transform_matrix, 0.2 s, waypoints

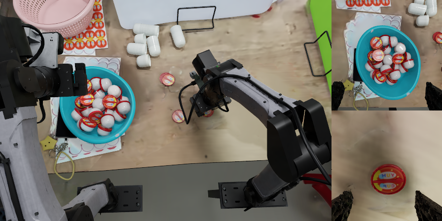R 289 -103 44, 1 0 -100, 39 -92 0, 72. L 272 277 317, 49 1 -87, 1 -100 0, 94. Camera 14 44 815, 33 0 -94, -3 -100 -1
right matrix: 0.921 0.388 0.014 0.289 0.388 -0.921 0.003 -0.103 0.014 0.003 -1.000 0.044; gripper: 0.072
left matrix: 0.874 0.014 0.486 0.272 0.012 -1.000 0.007 0.277 0.486 0.000 -0.874 0.317; gripper: 0.094

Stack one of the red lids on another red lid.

right matrix: 0.926 0.378 0.011 0.292 0.378 -0.926 0.010 -0.106 0.014 -0.006 -1.000 0.027
